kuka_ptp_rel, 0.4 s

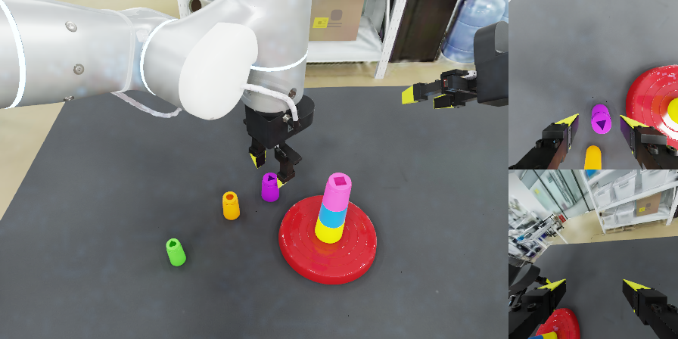R joints 29 -27 -25 122 -13 88 -1, 694 -257 189, 53 53 -66, 34 -85 -40, 85. L joints -20 -64 10 73 38 28 14, 641 12 67, 1 -2 -100, -78 -62 0, 61. Camera 181 30 592, 66 2 -75, 0 -100 -2

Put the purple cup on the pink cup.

L: PTP_REL {A1 0.84, A2 -1.66, A3 0.49, A4 -0.33, A5 0.51, A6 1.22, A7 -0.33}
L: GRIP(43.0)
